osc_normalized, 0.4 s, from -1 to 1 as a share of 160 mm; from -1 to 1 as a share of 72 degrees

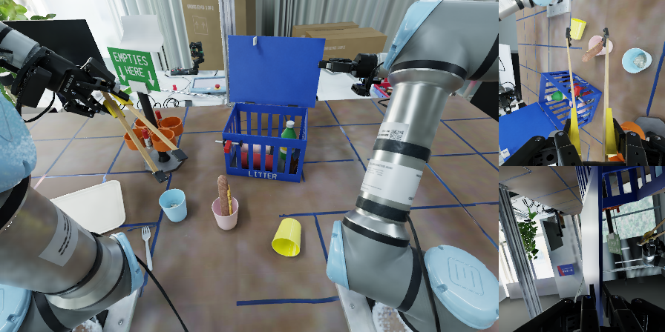R 675 -305 331, 15 99 2, -97 14 20, 13. L 409 259 356, 14 -70 -70, -7 69 -72, 48. Camera -144 -25 651, 73 -3 -68, -6 -100 -2

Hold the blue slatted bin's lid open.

[0.000, 0.000, 0.000, 0.000, 0.000, 0.000, 0.69, 0.094, -0.329, 0.226, 0.041, -0.142, -0.161, -0.12]
